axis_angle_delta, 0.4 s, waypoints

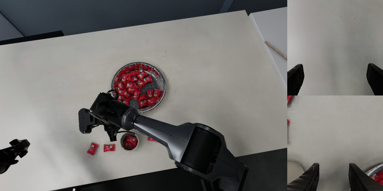R 262 54 80, 4 4 -100, 100 -2 4, 39. L 202 367 160, 42 4 -91, 40 -90 14, 84. Camera 115 -43 760, 31 -5 -95, -18 -98 -1

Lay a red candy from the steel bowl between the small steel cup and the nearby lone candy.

right position: 6.3 -13.0 -1.9; rotation: -0.36 0.40 0.84 8.8; gripper: 4.0
left position: 0.0 0.0 0.0; rotation: 0.76 0.63 0.16 0.1; gripper: 8.4
